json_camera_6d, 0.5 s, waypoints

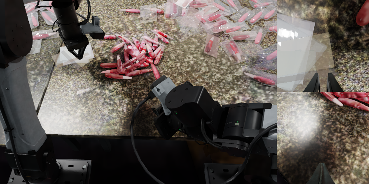R 47 49 526, -50 -12 86, 75 -56 36, 0. L -209 -132 673, -2 58 82, 55 69 -48, 12. Camera 546, -2 -54 -84
{"right": {"position": [0.047, 0.049, 0.526], "rotation": [-0.438, -0.818, -0.372, 0.746, -0.562, 0.357], "gripper": 0.000}, "left": {"position": [-0.209, -0.132, 0.673], "rotation": [0.837, -0.438, 0.328, 0.547, 0.688, -0.477], "gripper": 0.012}}

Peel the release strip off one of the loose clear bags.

{"right": {"position": [0.047, 0.049, 0.526], "rotation": [-0.438, -0.818, -0.373, 0.746, -0.563, 0.357], "gripper": 0.000}, "left": {"position": [-0.203, -0.142, 0.667], "rotation": [0.842, -0.456, 0.288, 0.539, 0.693, -0.478], "gripper": 0.010}}
